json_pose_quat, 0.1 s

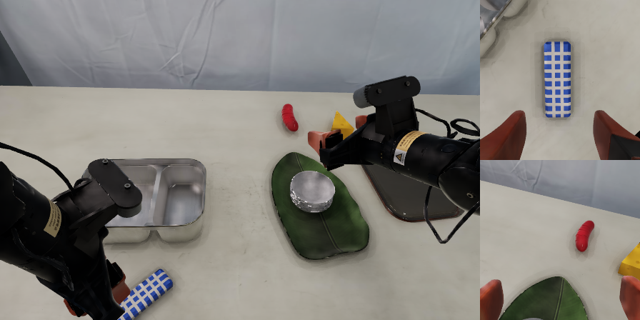R 399 -170 154, 82 39 -42, 43 -90 0, 89. L 167 146 114, 15 -17 -97, -72 -69 0, 52. Camera -7 -6 485, 71 -1 -70, 1 -100 2
{"right": {"position": [0.399, -0.170, 0.154], "rotation": [0.119, -0.823, -0.187, -0.523], "gripper": 0.089}, "left": {"position": [0.167, 0.146, 0.114], "rotation": [0.047, 0.914, -0.389, 0.103], "gripper": 0.052}}

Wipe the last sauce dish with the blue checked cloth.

{"done": true}
